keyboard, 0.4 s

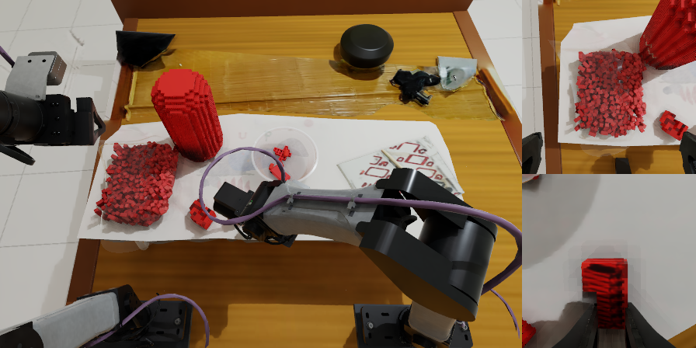R 25 680 215, 19 93 31, 86 -1 -52, 16. L -322 392 284, 0 88 47, 100 0 1, 90. Camera 700, -3 89 45, 100 4 0

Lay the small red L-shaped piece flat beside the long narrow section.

R> r1 w1 z21 L> d4 f2 s1 e2 j1
